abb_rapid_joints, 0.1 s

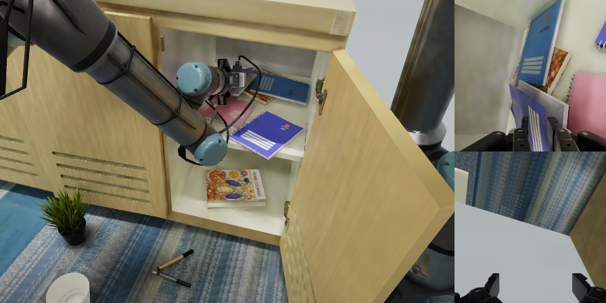R joints 15 -99 91 -91 -64 -71, 364 -852 870, 47 -2 -88, 2 100 -1, 88. L joints 25 -38 90 -200 -57 238, 599 -149 531, 79 -41 -45, -49 1 -87, 26. Camera -326 -4 1006, 77 -13 -63, -11 -99 6
T_ROB_R: MoveAbsJ [15.4,-99.1,90.8,-91.3,-63.7,-71.0], vmax, fine, tool0;
T_ROB_R: g_MoveTo 87.6;
T_ROB_L: MoveAbsJ [24.9,-38.1,89.9,-199.6,-56.9,238.4], vmax, fine, tool0;
T_ROB_L: g_MoveTo 26.0;

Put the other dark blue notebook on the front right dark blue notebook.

T_ROB_L: MoveAbsJ [23.3,-34.7,88.9,-210.4,-48.9,230.2], vmax, fine, tool0;
T_ROB_L: g_MoveTo 25.6;
